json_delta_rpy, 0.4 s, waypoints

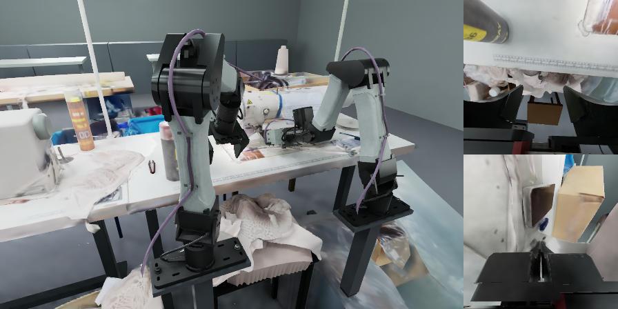R 468 -258 45, 91 0 -41, 41 -3 91, 0. L 284 98 107, 45 4 -89, 9 -100 0, 86. Camera -394 322 480, 83 -31 -46, -35 -94 0

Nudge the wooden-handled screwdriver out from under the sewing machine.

{"right": {"position": {"x": 1.4, "y": -0.7, "z": -23.2}, "rotation": {"roll": -1.8, "pitch": 5.2, "yaw": 1.1}}, "left": {"position": {"x": -0.2, "y": -0.1, "z": -0.1}, "rotation": {"roll": 0.0, "pitch": 0.1, "yaw": 0.0}, "grip": 1.00}}
